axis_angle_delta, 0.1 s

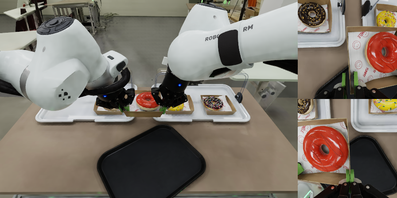R 401 -60 165, 7 25 -96, 1 -97 -25, 2. L 403 76 173, 35 -26 -90, 1 -96 28, 16. Camera -44 -3 566, 78 -1 -62, -1 -100 1

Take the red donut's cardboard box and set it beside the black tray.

right position: -0.1 0.1 0.1; gripper: 0.0
left position: -0.3 0.2 0.6; rotation: 0.48 0.32 0.82 0.2; gripper: 1.6
